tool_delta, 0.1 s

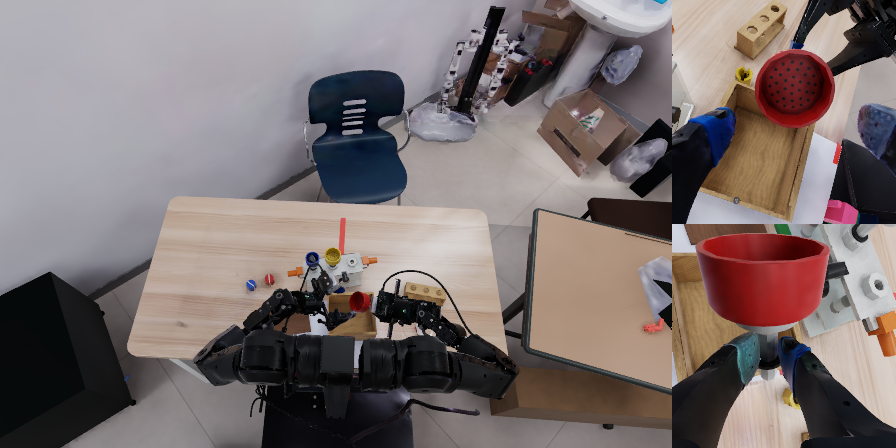R 109 1155 400, -68 64 36, 18 -33 93, 12. L 41 1109 392, 86 47 19, 34 -25 -91, 78. Camera 1324, 1 86 50, 100 -1 0

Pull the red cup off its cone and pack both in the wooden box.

R500500500500500500488 L499500512501499501500
